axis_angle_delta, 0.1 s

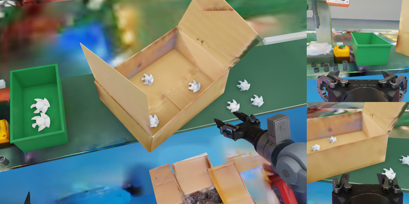R 493 -445 88, 78 12 -61, 14 -99 -2, 69. L 411 203 74, 94 -16 -31, -16 -99 3, 103. Camera 157 -76 850, 49 -18 -85, -25 -97 6

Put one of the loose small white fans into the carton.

right position: 2.6 -6.6 -1.8; rotation: -0.68 -0.73 -0.03 2.2; gripper: 6.9
